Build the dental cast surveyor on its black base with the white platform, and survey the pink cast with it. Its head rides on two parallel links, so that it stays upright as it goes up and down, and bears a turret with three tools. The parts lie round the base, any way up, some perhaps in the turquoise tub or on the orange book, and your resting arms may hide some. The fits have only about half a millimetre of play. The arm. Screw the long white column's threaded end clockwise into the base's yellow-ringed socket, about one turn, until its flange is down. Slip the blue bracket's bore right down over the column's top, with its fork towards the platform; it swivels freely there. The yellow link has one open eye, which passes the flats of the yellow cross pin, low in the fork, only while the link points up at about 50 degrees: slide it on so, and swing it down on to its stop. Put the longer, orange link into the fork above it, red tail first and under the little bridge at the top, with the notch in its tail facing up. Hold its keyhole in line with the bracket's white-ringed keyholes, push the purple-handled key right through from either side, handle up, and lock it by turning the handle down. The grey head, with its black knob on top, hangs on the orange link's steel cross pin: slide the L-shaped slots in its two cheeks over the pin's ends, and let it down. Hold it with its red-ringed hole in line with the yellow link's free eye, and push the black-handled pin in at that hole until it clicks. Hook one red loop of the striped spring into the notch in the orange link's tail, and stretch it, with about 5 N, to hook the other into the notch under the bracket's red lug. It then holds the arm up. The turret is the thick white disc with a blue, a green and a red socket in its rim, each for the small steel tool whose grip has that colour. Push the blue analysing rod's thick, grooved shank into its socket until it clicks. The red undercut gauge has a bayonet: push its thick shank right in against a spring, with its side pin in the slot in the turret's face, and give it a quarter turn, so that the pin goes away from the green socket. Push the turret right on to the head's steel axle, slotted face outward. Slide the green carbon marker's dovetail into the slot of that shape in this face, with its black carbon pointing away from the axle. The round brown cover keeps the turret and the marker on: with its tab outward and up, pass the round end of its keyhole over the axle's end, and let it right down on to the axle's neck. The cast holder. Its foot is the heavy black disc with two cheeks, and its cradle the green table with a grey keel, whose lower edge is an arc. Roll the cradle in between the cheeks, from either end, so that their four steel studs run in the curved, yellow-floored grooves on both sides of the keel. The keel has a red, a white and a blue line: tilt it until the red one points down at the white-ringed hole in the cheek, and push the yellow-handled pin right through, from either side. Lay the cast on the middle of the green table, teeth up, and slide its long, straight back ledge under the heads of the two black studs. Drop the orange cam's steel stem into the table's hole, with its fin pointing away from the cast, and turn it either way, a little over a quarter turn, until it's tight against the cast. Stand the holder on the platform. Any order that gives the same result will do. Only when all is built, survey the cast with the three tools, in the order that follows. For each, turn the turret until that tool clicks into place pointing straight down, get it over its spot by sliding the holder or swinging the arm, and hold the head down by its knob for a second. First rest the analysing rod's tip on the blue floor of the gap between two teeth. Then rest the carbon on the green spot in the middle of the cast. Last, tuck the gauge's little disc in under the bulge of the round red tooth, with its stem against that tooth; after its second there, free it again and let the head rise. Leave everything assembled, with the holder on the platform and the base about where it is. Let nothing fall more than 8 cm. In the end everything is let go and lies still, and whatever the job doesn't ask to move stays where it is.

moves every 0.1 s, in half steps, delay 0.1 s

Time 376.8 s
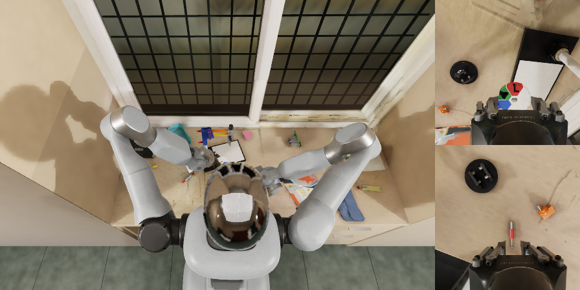C559 R549810349500600500593500538026e620674353 L506790393536585539453481586060e425651359

R497518500
R499516502e502520504
R499514502e503518502
R499514502
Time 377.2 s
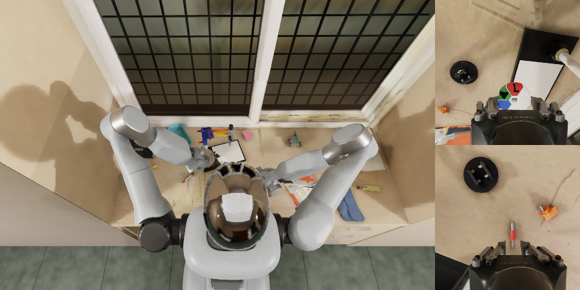C559 R549813349500600500592500538026e619677354 L506790393536585539453481586060e425651359

R500514503
R499512504
R498506503
hold
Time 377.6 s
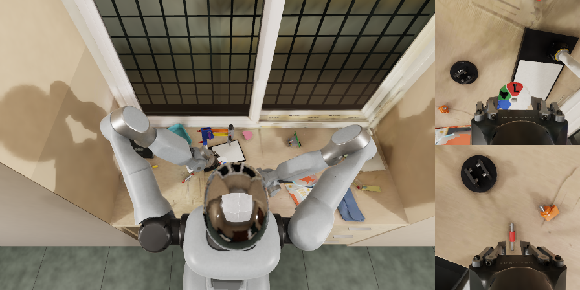C559 R549815349500600500593500538026e619679355 L506790393536585539453481586060e425651359

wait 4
R500508500
R498516499
R498520499
R501520498
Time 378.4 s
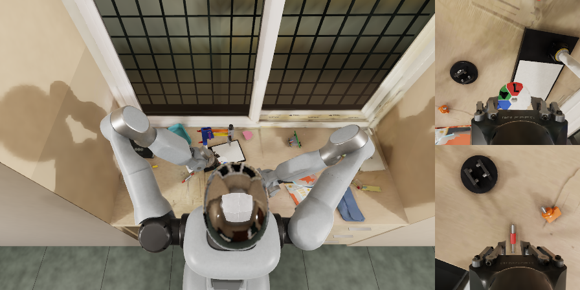C559 R549817349499600500592500538026e618680355 L506790393536585539453481586060e425651359

R503520500
R501520498
R501514498
R501512498
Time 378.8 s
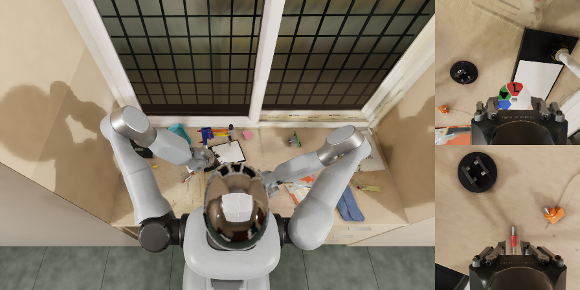C559 R549820349499600500592500538026e617683357 L506790393536585539453481586060e425651359

R503512500
R503514500
R503510500
R501508498
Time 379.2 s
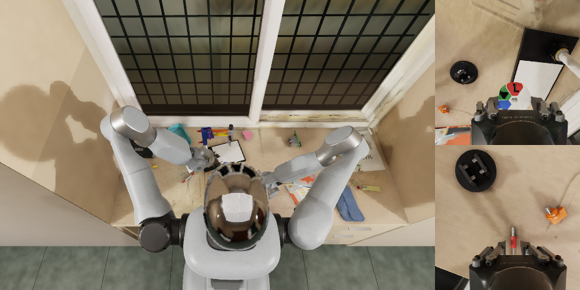C559 R549823349500600500592500538026e617685357 L506790393536585539453481586060e425651359

R500506500
R501504498e505510496
Re506508495
hold
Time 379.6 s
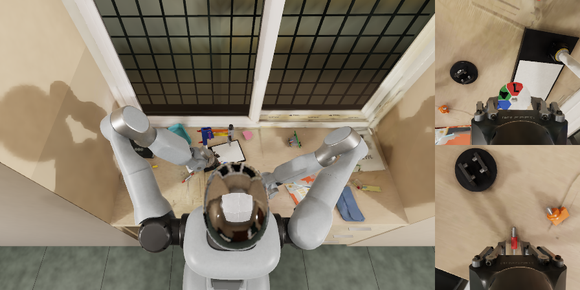C559 R548824349499600500592500538026e617686357 L506790393536585539453481586060e425651359

hold
R503500500500502500474
R502500501500500500474
R500500500500500500484
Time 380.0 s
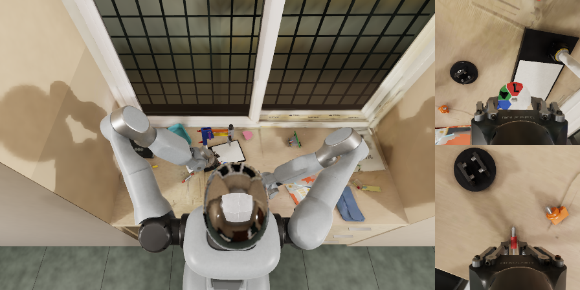C559 R549824349499600500593500538017e617686357 L506790393536585539453481586060e425651359

R500500500500500500491
R500500500500500500491
R500500500500500500491
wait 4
R500472500
R500444500
R495442504502488501491
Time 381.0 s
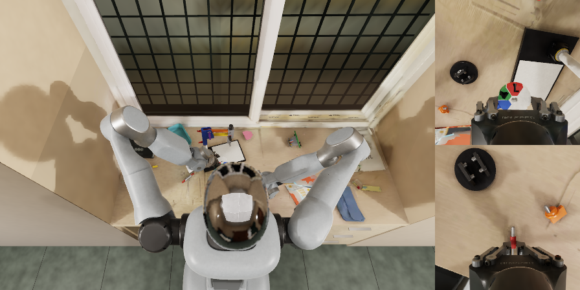C559 R549821349500600500593500538010e618684356 L506790393536585539453481586060e425651359

R492456504502476501491
R491474503500468500491
R489484502500462500491e489486505
R490490500500462500491e484488509
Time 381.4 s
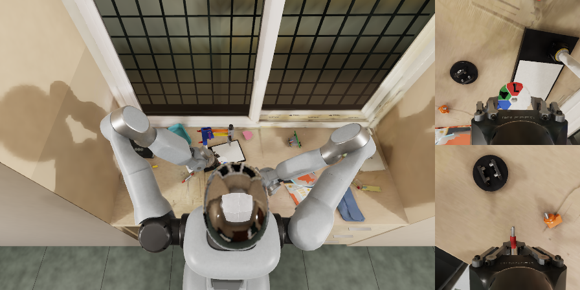C559 R548813349500600500584500554010e618677355 L506790393536585539453481586060e425651359

R488492499500462500491
R492492501500462500491
R493494500500462500491
R492494501500462500491e448456522
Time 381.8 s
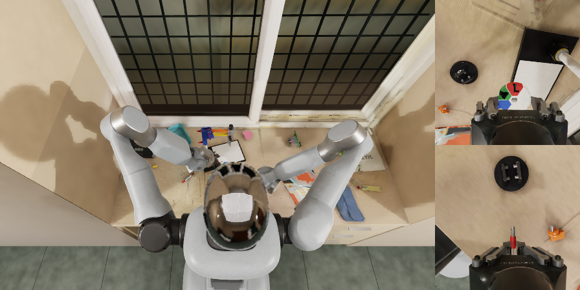C559 R545812349499600500566500575010e614674357 L506790393536585539453481586060e425651359

R491494499498462499491e434448527
R497494505501462498491
R497496505501462498491
R495498504500462497491e440460516
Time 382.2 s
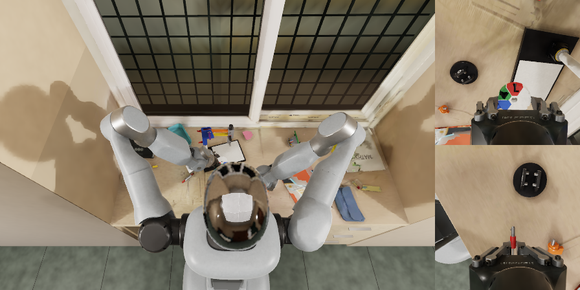C559 R543811348499600500543500590010e605667361 L506790393536585539453481586060e425651359

R492498504498462499491e424452518
R497498508501462498491
R498500506501462498491
R496504502500462500491e443476509
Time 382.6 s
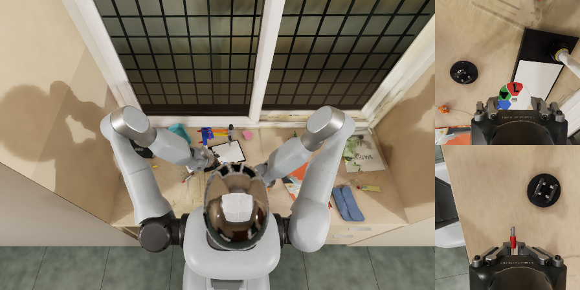C559 R542811347499600499516501599010e594661363 L506790393536585539453481586060e425651359

R495506504501464498491e440478509
R501514506501478498491
R502520501500494500491
R503522500
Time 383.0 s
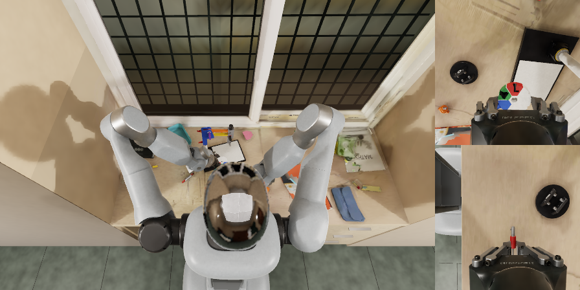C559 R541812347499600500496500600010e586658365 L506790393536585539453481586060e425651359

R500518500
R502514501
R502514501
R500514500
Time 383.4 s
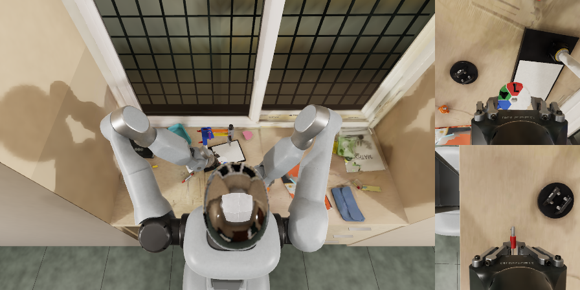C559 R541816347499600499497501600010e586662367 L506790393536585539453481586060e425651359

R499514502
R500508500
hold
hold
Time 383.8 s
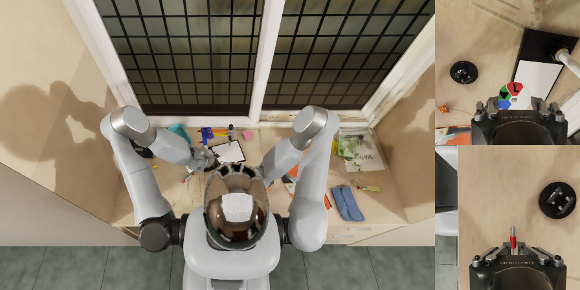C559 R541818347499600499497501600010e585664367 L506790393536585539453481586060e425651359

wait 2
R500510500
R500516500500500497491
R502512501
R500510503
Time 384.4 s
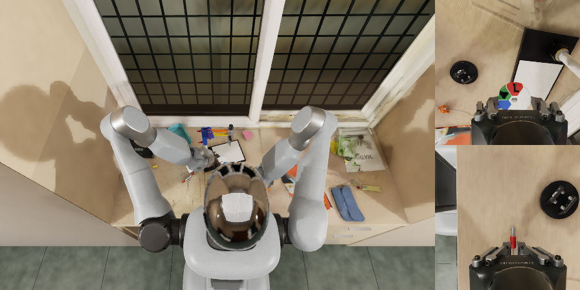C559 R542820347500600499497501600010e584666368 L506790393536585539453481586060e425651359

R499512502
R499514502
R499508502
R500506503
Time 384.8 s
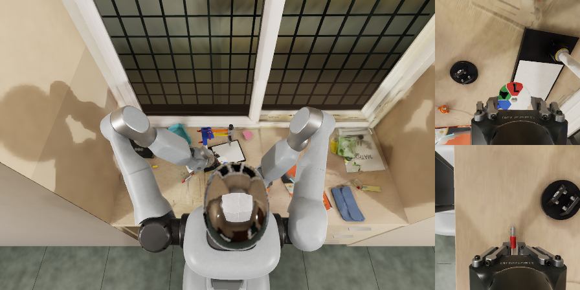C559 R541822347500600499497501600010e583667369 L506790393536585539453481586060e425651359

R502506501
R502508501
R500508500
R499504502
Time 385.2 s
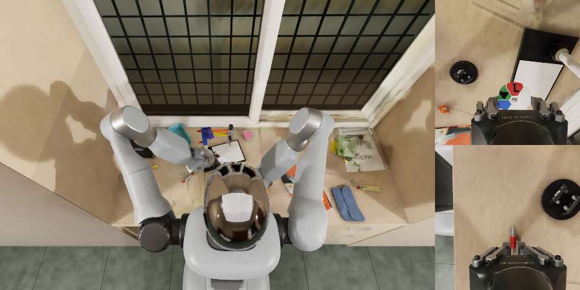C559 R542823347500600499497501600010e583669369 L506790393536585539453481586060e425651359

Re508506499
Re510506500
hold
R500500500500500500514
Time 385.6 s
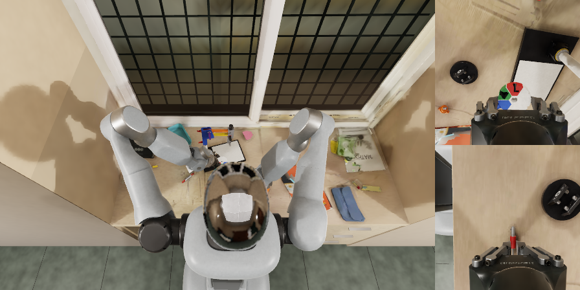C559 R541823347500600499496501600010e584670369 L506790393536585539453481586060e425651359

R500500500500500500509
R500500500500500500507
hold
hold
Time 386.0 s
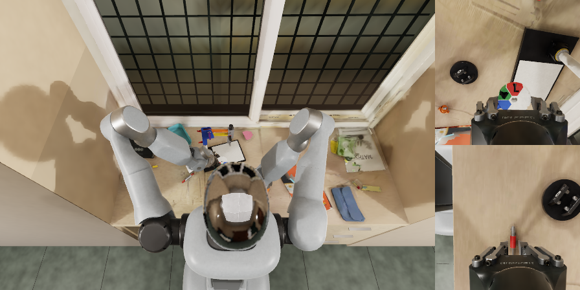C559 R541823347500600499496501600019e584669369 L506790393536585539453481586060e425651359

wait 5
R499476502
R499450502
R502450501500500514500
R506466499498500530500
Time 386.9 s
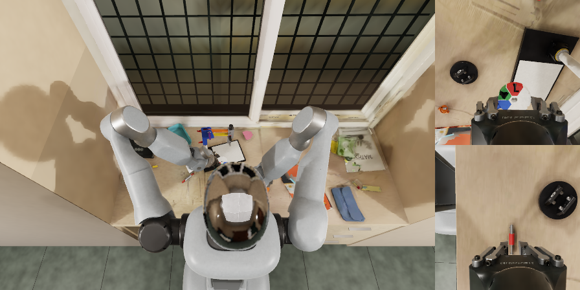C559 R541819348500600499496501600019e585666368 L506790393536585539453481586060e425651359

R518478495498502535500
R518484495498504535500
R516488494498504535500
R517488497498502535500e598510444
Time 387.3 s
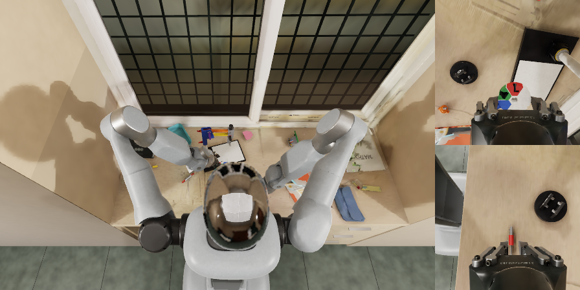C559 R542812347472596499495500600019e605661358 L506790393536585539453481586060e425651359

R518490503498502535500e592518442
R515492506498504538500
R518494505498504535506
R520498502498504535506
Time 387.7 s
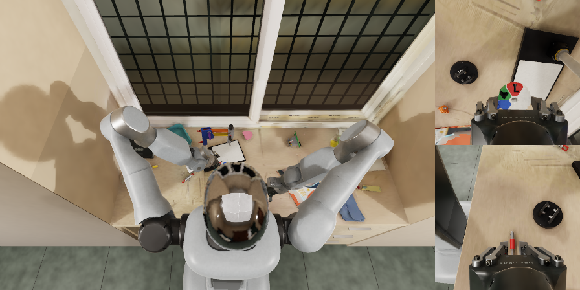C559 R544809347447585497495500600019e622664348 L506790393536585539453481586060e425651359

R518498503499502536506
R518500503498502535500
R517500504499502533500e552562453
R517502504499502533500e553572449
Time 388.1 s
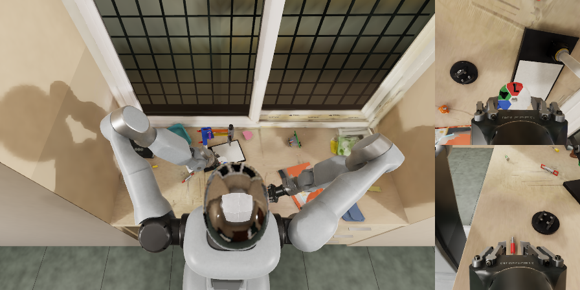C559 R546807347426568496495500600025e632674340 L506790393536585539453481586060e425651359

R511512505499504533500
R507522505499502529500
R503532500500500514500e517566480
R499530502e521550470
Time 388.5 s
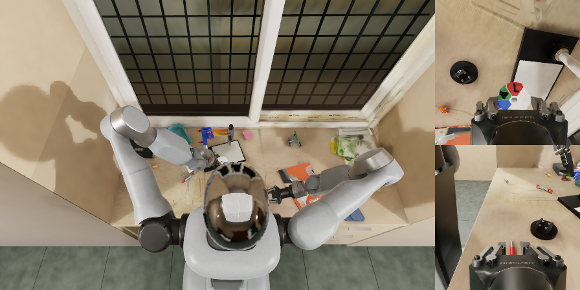C559 R547807347414550497496500600026e638686336 L506790393536585539453481586060e425651359

R495518504
R494514501
R496514499e510524482
R494512501e513526475
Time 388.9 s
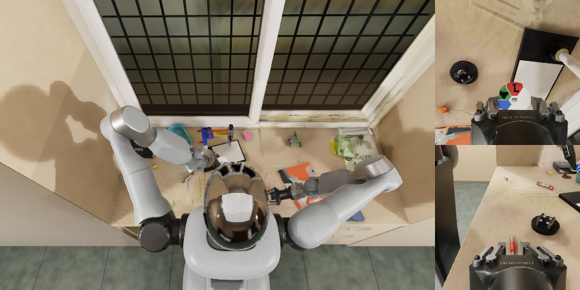C559 R547812347413550497496500600026e640694332 L506790393536585539453481586060e425651359

R498512503
R496512502
R496510499
R496504499e509514484
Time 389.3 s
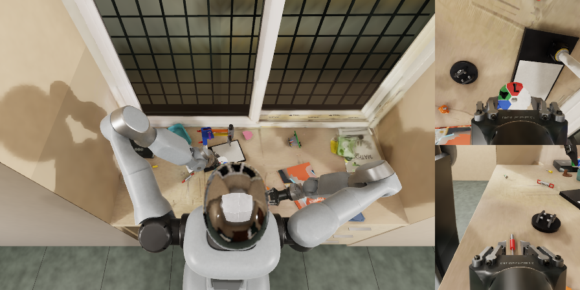C559 R546815347413550497496500600026e641697329 L506790393536585539453481586060e425651359

Re508510481
hold
hold
hold
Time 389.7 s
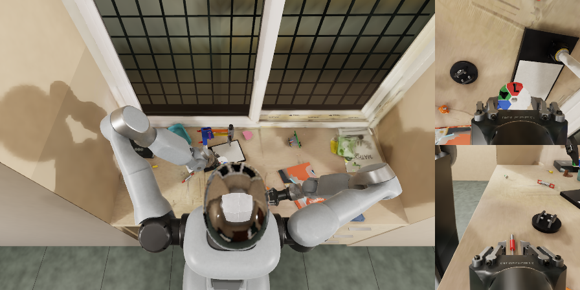C559 R546815347413549497496499600026e642699328 L506790393536585539453481586060e425651359

R496508499
R490516498
R487516498
R490514498e501524491
R493512500e504526483
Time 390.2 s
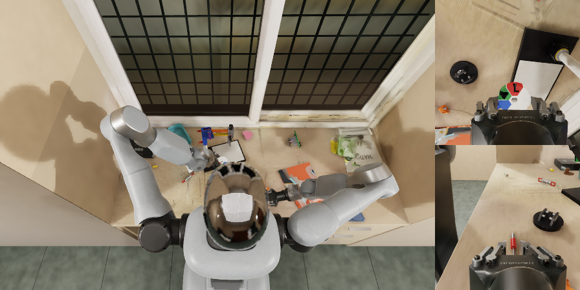C559 R544818347413549497496500600026e641701329 L506790393536585539453481586060e425651359

R494512501
R494512501
R494512501
R493506500e502518490
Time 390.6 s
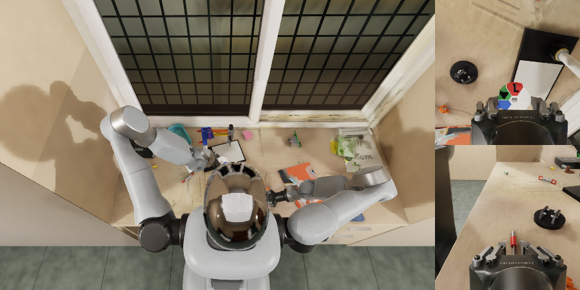C559 R543820347413549497496500600026e642704327 L506790393536585539453481586060e425651359

R492504501e504518483
R494502501
R498500499
hold
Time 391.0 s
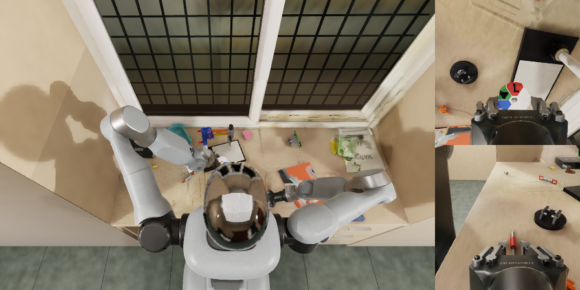C559 R542821347413549497496500600026e642707326 L506790393536585539453481586060e425651359

hold
R500500500500498500475
R500500500500498500475
R499500502500500500484
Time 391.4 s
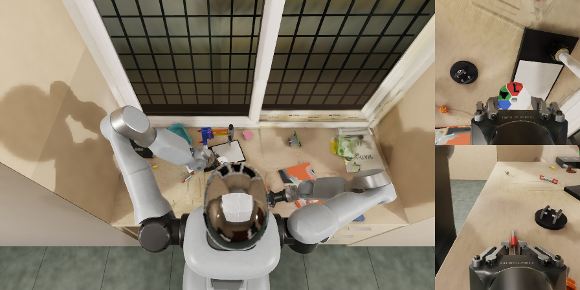C559 R542821347413549496496500600013e642707326 L506790393536585539453481586060e425651359

R497498500500500500491
R497498500500500500491
R497498500500500500491
hold
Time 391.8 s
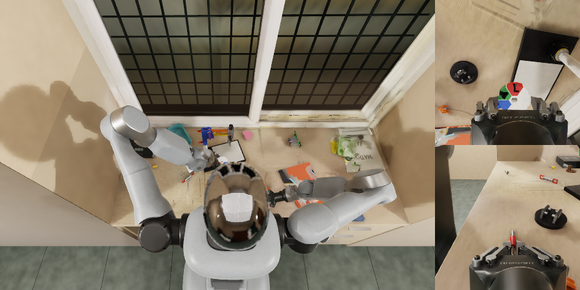C559 R542821347413550496496500600010e642706325 L506790393536585539453481586060e425651359

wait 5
R499472502 L481488499498494496490
R500444500 L462474495493488493490
R501426513498502503491 L461472497489484488490
R502426521495504504491e524476448 L470478498488482486490
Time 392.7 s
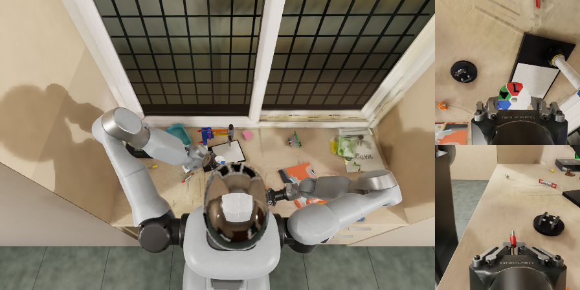C559 R542814347413550496496501600010e644703322 L502787393538584538448485584060e419650355

R503436527496504502491e520484450 L474484499488482486490
R502436533492510504491 L480486501489484488490
R499436536485512504491 L482490502489484488490
R500434539485514504491 L483490500490484486490
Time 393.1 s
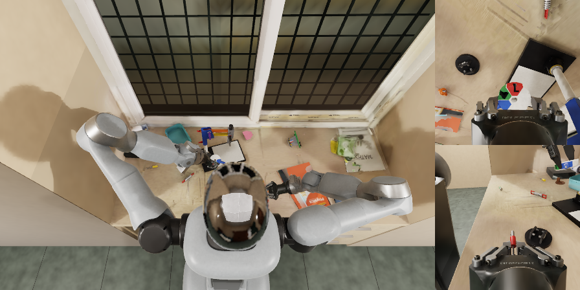C559 R543801353412548497501508600010e648698314 L497783393541584536437498577060e409650349

R500458524493508503491 L489494502494490491490
R498458520488510504491 L489492502492486490490
R493446527477516506491 L487488501486480485490
R494452525484514506491e507498476 L488490504489484488490
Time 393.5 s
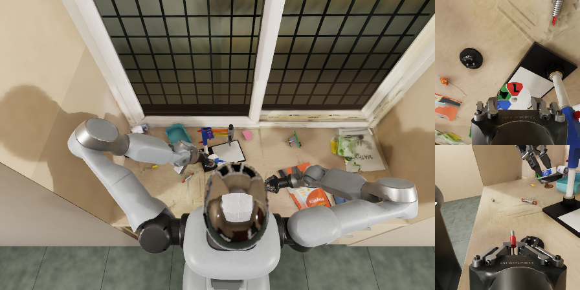C559 R542791359411545500510519598010e649696310 L495781393545583535429509570060e403651345

R494454523482516505491e507502473 L488492504489482488490
R491448523474522506491 L486492502485476482490
R484442526473522508491 L486492502485474480490
R482446522473522508491 L486492502483474479490
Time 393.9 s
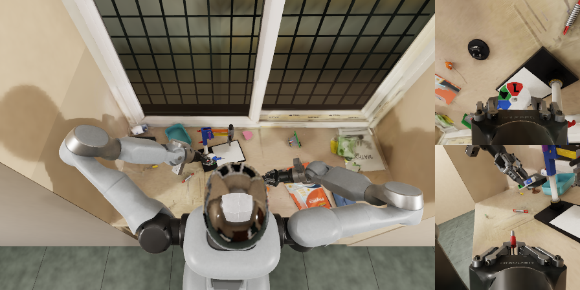C559 R541780365410542506522536591010e651695306 L492779393549581534421524557060e396654340

R481452516473522508491 L490492500483474479490
R481454513473522508491 L489494502484474481490
R480458511471522507491 L493494500484474481490
R477460508471522507491 L496496499483474479490
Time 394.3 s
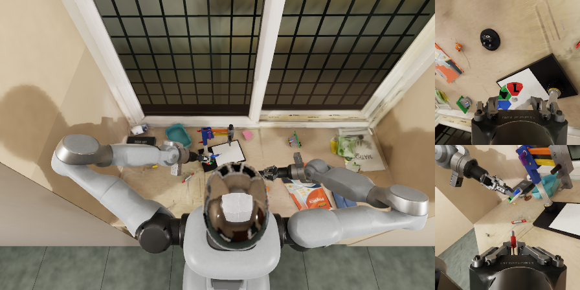C559 R537771369409539512534556576010e651694302 L490778394554577534417542537060e389659334

R475464504473522508491 L500496497483474479490
R474466502473524508491 L498496499483474479490
R472472498471524507491 L501494498483474479490
R469472495471522507491 L502498497483474479490
